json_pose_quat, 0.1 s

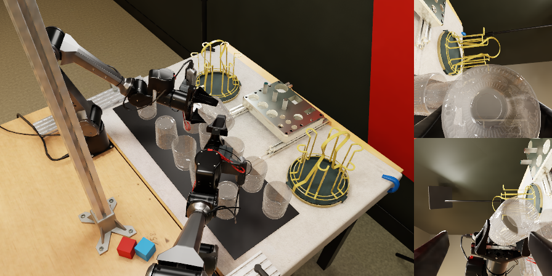R 233 -84 244, 77 64 2, 2 2 -100, 91. L 289 24 205, 55 -82 -14, 0 -16 99, 75. Camera -220 -611 969, 41 54 -74, 79 -61 0
{"right": {"position": [0.233, -0.084, 0.244], "rotation": [0.649, -0.632, 0.297, -0.302], "gripper": 0.091}, "left": {"position": [0.289, 0.024, 0.205], "rotation": [0.620, 0.730, 0.187, 0.217], "gripper": 0.075}}

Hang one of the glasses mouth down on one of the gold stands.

{"right": {"rotation": [0.649, -0.632, 0.297, -0.301], "gripper": 0.090}, "left": {"position": [0.277, 0.018, 0.236], "rotation": [0.678, 0.678, 0.203, 0.198], "gripper": 0.035}}
